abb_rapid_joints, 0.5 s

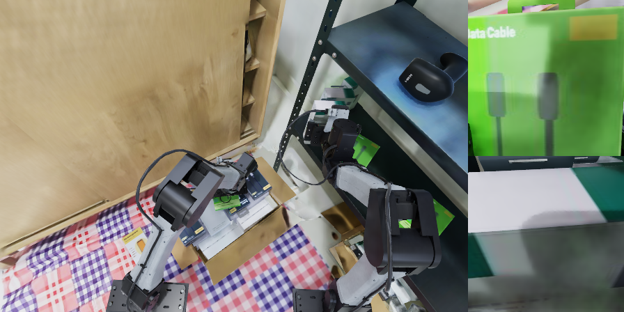R joints 2 105 56 27 5 1, 516 -252 531, 92 -7 -38, -7 -100 2, 89. L joints -33 134 74 -23 -17 -45, 371 66 293, 27 17 -95, 24 -96 -10, 92. Camera -8 31 1226, 49 1 -87, 4 -100 2
T_ROB_R: MoveAbsJ [1.7,104.7,55.5,26.6,5.5,0.8], vmax, fine, tool0;
T_ROB_R: g_MoveTo 88.6;
T_ROB_L: MoveAbsJ [-33.1,133.9,74.4,-22.7,-16.7,-45.2], vmax, fine, tool0;
T_ROB_L: g_MoveTo 92.3;

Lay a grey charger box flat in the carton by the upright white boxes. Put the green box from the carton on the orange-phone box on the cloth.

T_ROB_R: MoveAbsJ [12.5,94.9,56.9,6.9,19.0,11.4], vmax, fine, tool0;
T_ROB_R: g_MoveTo 66.7;
T_ROB_L: MoveAbsJ [-29.0,120.3,56.5,-17.1,-16.5,-45.6], vmax, fine, tool0;
T_ROB_L: g_MoveTo 67.3;
